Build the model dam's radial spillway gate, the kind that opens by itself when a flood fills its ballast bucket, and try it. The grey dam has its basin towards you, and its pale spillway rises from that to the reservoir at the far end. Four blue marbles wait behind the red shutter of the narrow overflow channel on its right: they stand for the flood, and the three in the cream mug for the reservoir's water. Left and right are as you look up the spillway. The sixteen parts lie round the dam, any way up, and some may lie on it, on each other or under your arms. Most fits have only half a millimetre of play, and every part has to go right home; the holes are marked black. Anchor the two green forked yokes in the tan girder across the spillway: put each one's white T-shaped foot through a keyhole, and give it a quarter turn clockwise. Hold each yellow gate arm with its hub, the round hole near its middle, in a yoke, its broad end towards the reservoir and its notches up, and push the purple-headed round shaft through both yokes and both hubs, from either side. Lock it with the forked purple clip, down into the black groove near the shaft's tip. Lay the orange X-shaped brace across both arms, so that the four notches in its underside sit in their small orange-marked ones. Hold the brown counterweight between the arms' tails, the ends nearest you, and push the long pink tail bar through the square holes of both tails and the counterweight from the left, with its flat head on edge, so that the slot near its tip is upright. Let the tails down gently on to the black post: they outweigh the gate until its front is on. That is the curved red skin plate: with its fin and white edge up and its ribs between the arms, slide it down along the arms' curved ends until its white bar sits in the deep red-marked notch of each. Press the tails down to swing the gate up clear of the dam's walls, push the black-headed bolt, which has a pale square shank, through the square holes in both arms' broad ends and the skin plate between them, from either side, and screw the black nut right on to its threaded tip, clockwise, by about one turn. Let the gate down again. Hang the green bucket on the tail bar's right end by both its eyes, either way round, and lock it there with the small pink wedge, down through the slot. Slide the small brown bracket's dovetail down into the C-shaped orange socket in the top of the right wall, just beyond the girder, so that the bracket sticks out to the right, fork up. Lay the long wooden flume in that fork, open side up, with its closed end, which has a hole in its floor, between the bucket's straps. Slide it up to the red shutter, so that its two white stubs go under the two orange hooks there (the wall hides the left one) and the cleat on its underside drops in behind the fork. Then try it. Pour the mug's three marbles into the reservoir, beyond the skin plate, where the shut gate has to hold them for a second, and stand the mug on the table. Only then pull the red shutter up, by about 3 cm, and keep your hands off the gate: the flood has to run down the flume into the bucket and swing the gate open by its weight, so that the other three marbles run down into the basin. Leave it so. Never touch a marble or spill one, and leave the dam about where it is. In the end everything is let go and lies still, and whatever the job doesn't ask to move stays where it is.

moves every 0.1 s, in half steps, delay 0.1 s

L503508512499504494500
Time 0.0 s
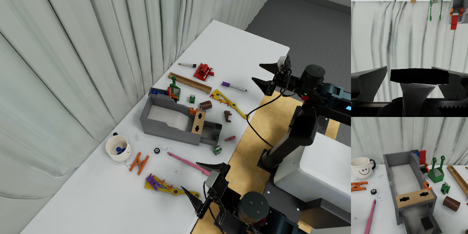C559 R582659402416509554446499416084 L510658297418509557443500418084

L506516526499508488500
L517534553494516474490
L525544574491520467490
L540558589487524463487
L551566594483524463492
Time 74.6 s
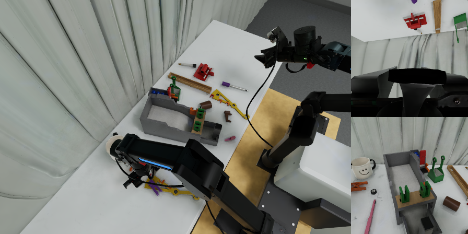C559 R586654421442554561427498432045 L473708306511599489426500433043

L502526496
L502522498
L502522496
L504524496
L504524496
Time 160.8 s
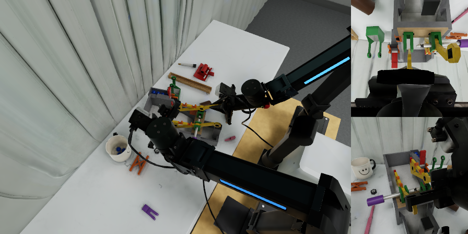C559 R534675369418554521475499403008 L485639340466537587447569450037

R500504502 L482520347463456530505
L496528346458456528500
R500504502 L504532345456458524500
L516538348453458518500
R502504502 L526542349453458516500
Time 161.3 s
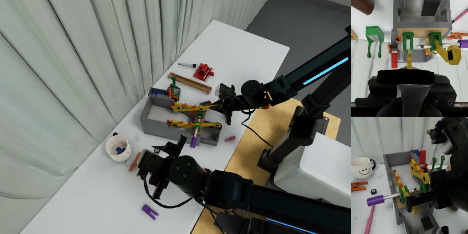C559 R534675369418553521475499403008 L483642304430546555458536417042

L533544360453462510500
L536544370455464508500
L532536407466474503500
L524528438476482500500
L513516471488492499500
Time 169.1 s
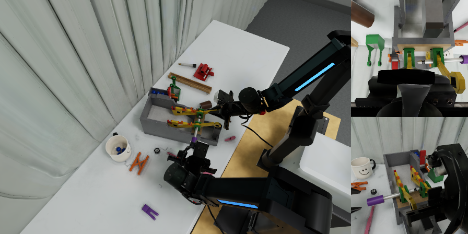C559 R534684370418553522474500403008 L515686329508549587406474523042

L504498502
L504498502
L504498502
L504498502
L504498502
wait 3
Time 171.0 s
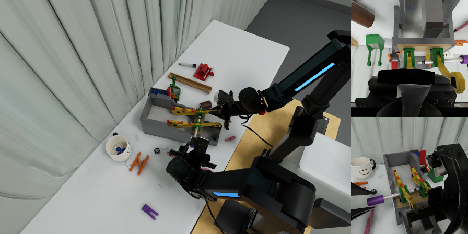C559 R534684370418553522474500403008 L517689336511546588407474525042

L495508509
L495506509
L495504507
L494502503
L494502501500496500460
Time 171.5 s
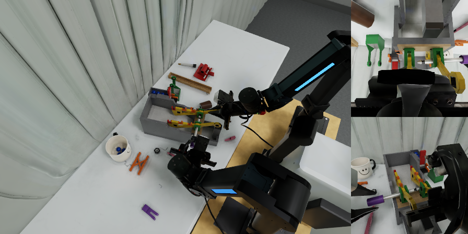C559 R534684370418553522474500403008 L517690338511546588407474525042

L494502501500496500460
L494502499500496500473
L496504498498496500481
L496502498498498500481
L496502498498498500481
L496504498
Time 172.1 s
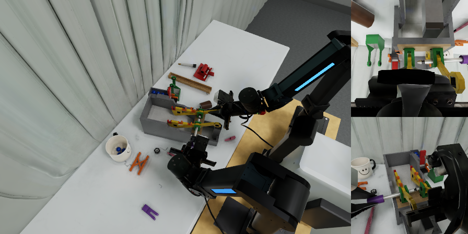C559 R534684370418553522474500403008 L517690338511546588407474525020

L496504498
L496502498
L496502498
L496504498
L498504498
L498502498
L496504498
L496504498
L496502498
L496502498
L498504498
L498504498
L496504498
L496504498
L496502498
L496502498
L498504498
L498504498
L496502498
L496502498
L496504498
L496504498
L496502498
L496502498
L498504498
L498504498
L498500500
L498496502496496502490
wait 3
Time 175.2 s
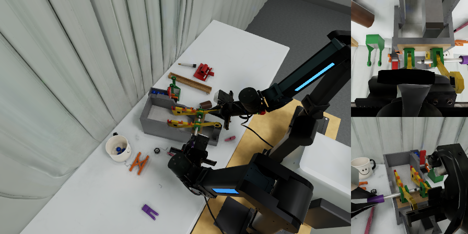C559 R534684370418553522474500403008 L517690338510547588407474524020

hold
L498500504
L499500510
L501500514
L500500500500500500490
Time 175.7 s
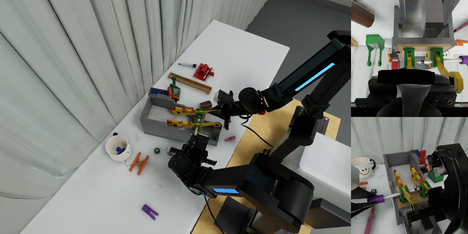C559 R534684370418553522474500403008 L517689338510547588406475524020

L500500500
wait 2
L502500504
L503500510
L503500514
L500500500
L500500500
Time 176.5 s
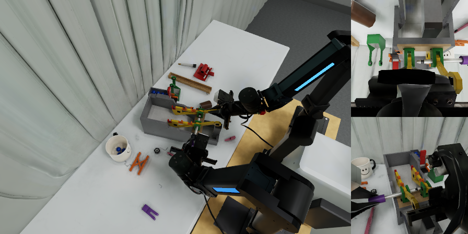C559 R534684370418553523474500404008 L517689339510548587406476524020

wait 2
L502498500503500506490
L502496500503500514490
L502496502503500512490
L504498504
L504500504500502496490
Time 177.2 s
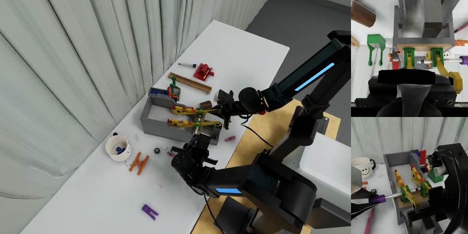C559 R534684370418553523474500404008 L517689339507547588407471523020

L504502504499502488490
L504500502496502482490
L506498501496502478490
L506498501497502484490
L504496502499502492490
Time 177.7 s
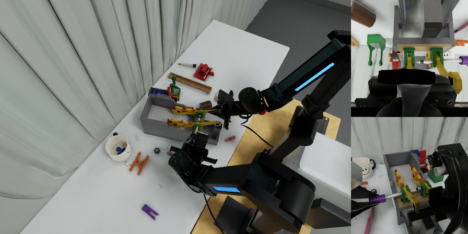C559 R534684370418553523474500404008 L517689339510549587405478523020

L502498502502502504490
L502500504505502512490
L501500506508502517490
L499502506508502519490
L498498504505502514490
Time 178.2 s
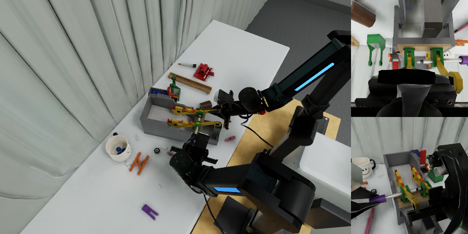C559 R534684370418553522474500404008 L518689339509548588406475523020

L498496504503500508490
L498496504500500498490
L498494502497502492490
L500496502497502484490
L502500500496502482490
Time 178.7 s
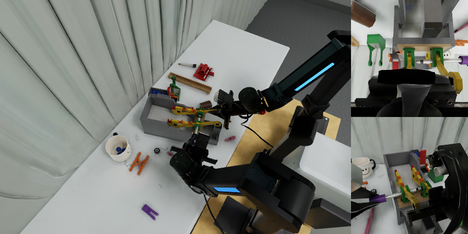C559 R534684370418553522474500403008 L517689339509548587406476524020

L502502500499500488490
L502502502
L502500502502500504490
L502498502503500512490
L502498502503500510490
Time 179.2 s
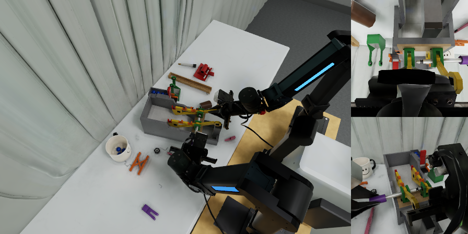C559 R534684370418553522474500403008 L518689339512548587405480524020

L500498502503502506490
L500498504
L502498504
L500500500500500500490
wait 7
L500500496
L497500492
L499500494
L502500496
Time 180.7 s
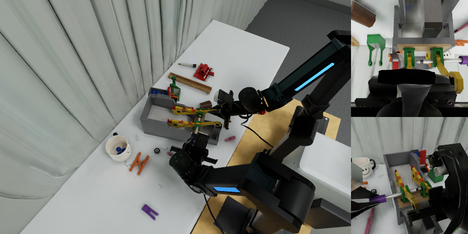C559 R534684370418553522474500403008 L518689339510548587406477523020

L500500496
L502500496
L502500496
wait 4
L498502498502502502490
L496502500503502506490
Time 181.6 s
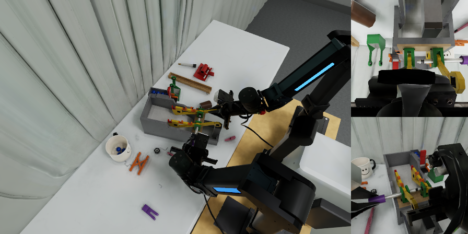C559 R534684370418553522474500403008 L518689339510548587406477524020

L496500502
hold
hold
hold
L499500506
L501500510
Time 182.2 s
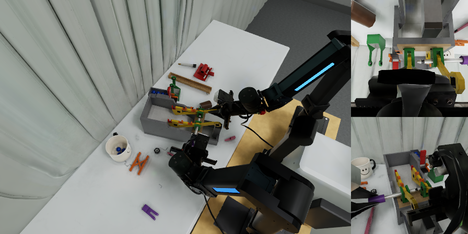C559 R534684370418553522474500403008 L517689339510547587406475524020

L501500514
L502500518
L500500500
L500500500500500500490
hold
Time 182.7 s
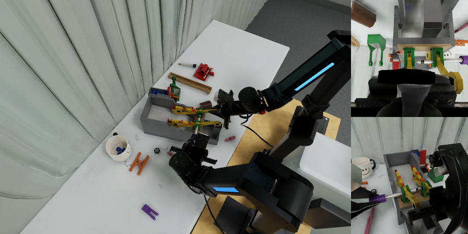C559 R534684370418553523474500404008 L517690339510547588406475524020

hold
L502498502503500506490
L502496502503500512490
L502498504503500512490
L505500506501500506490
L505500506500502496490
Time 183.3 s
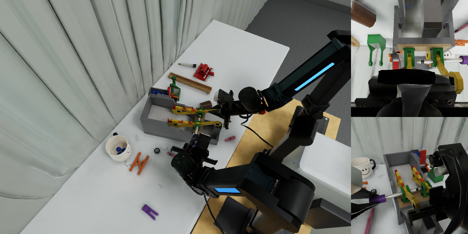C559 R534684370418553523474500404008 L517690339507547588407470523020

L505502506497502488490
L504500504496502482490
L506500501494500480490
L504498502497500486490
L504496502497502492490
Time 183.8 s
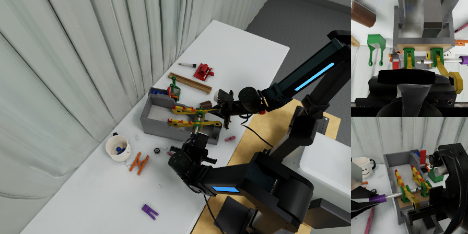C559 R534684370418553523474500404008 L517689339511548587405478524020

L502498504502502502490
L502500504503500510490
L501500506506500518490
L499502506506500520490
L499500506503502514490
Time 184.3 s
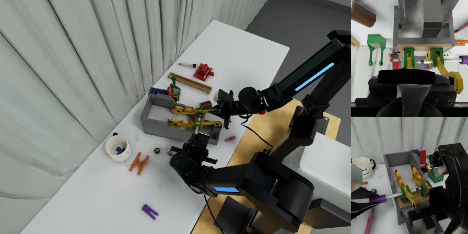C559 R534684370418553523474500404008 L518690339509547588406474523020

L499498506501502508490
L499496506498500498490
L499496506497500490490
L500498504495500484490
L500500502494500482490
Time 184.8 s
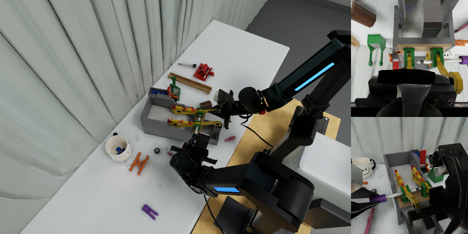C559 R534684370418553523474500404008 L517689339509547588406474524020

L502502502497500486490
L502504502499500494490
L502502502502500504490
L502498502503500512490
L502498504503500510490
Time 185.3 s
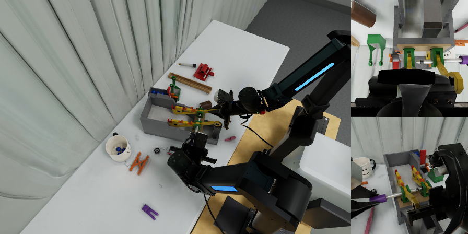C559 R534684370418553523474500404008 L517690339511547587405478524020

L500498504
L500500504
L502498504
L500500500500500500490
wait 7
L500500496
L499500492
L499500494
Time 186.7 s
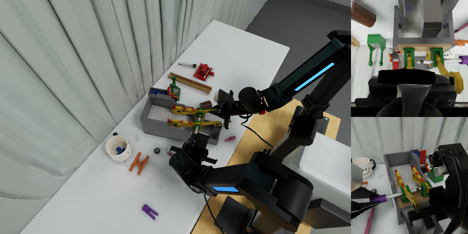C559 R534684370418553523474500404008 L518690339510547588406476524020

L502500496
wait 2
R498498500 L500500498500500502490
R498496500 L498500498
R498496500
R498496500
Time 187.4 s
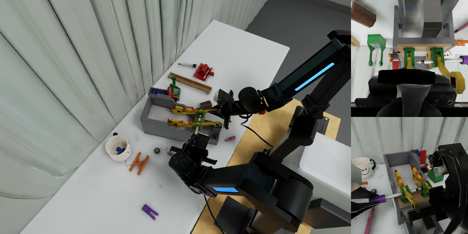C559 R534684370418553523474500404008 L517690339510547588406475524020

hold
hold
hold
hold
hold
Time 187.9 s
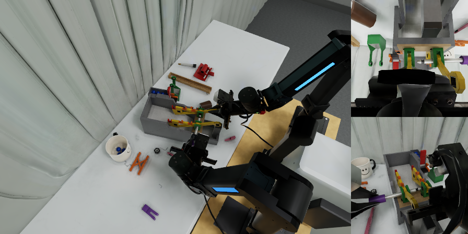C559 R534684370419553523474500404008 L517690339510547588406475524020

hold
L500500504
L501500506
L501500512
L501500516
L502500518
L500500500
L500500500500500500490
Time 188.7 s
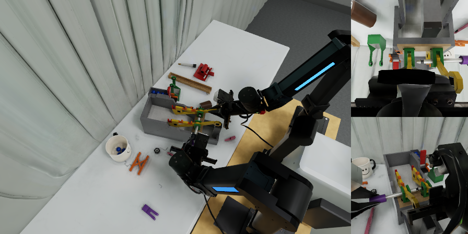C559 R534684370419554523474500404008 L517690339510547588406476524020

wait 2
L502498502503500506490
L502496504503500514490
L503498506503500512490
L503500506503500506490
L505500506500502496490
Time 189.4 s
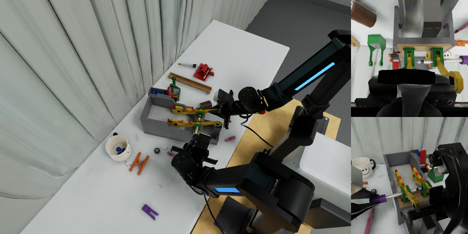C559 R534684371419554523473500404008 L518690339507547588407471523020

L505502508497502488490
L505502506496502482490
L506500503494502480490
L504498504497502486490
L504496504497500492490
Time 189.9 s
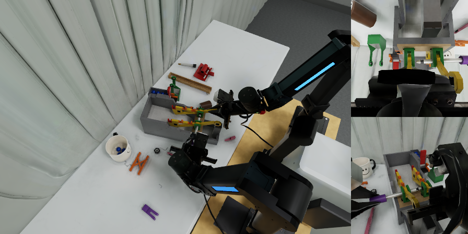C559 R534684371419554523473500404008 L517690339511548587405479524020

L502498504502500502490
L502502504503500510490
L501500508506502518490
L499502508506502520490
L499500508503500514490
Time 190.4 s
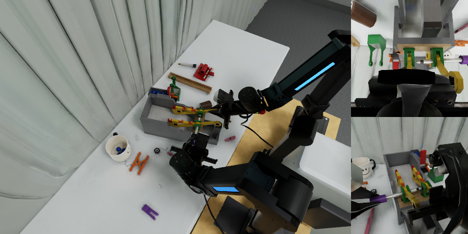C559 R534684371419554523473500404008 L518690339510547588406476523020

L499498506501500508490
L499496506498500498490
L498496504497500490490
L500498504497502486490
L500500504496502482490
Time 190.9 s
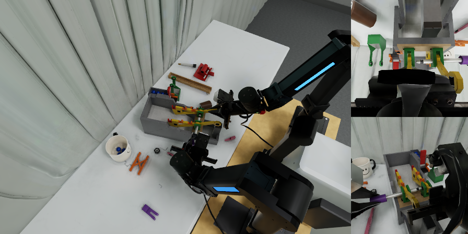C559 R534684371419554523473500404008 L517690339509547588406474523020

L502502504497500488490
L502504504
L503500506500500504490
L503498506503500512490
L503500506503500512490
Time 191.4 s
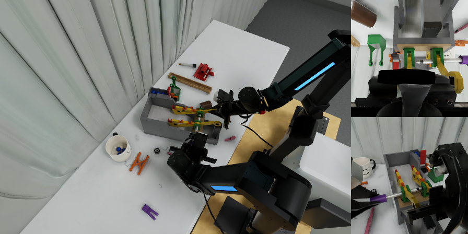C559 R534684371419554523473500404008 L518690339512547587405480524020

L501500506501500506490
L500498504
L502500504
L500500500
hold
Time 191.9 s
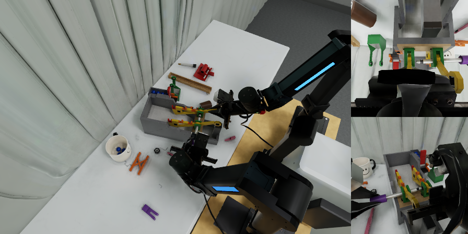C559 R534684371419554523473500404008 L518690339510547588406477523020

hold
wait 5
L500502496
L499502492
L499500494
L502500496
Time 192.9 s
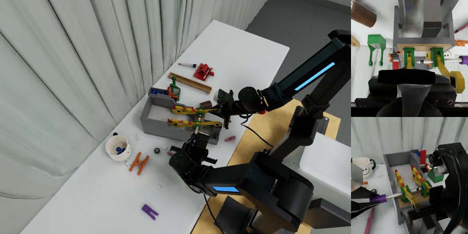C559 R534684371419554523474500404008 L518689339510547587406476524020

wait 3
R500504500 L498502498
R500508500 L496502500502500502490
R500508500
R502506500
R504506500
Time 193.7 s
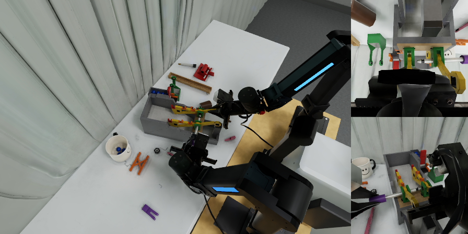C559 R534684371418553523473500404008 L517690339510547588406475524020

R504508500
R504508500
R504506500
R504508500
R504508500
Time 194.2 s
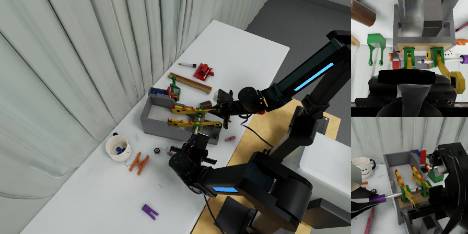C559 R534684371418552523473500404008 L517690339510547588406475524020

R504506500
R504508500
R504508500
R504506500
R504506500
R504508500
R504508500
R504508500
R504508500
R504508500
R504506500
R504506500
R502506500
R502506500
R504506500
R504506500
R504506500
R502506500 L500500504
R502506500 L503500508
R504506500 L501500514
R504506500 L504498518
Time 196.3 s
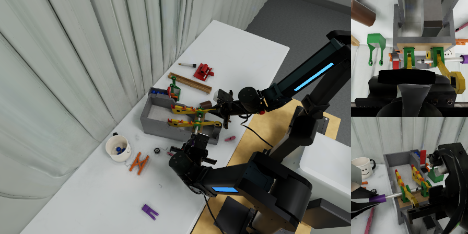C559 R534684371418552523473500404008 L517690339510547588406475524020

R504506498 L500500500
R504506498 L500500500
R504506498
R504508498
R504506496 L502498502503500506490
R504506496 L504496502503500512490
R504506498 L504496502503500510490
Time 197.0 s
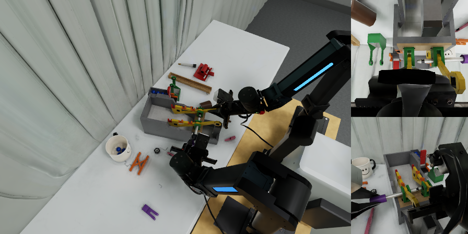C559 R534684371418552523473500404008 L517690339509546588406474523020

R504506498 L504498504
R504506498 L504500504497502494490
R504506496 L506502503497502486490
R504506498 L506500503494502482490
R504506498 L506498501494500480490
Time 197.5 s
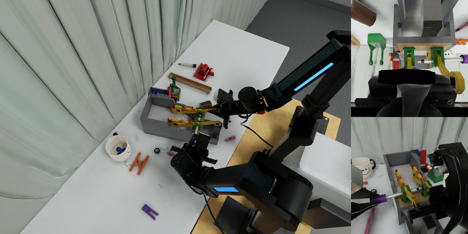C559 R534684371418552523473500404008 L517690339509547588406473523020

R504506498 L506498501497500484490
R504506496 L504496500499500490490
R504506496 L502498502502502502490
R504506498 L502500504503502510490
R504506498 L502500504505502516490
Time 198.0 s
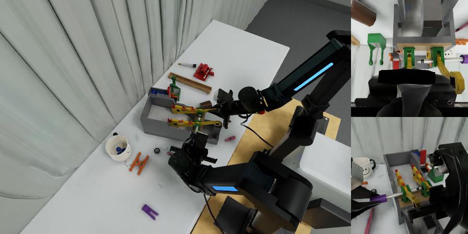C559 R534684371418552523473500404008 L518690340511547587405478523020

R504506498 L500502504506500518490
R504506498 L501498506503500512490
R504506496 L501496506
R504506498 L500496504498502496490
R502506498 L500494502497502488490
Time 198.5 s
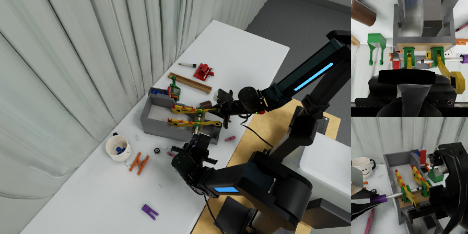C559 R534684371418552523473500404008 L518690340507546589407471523020

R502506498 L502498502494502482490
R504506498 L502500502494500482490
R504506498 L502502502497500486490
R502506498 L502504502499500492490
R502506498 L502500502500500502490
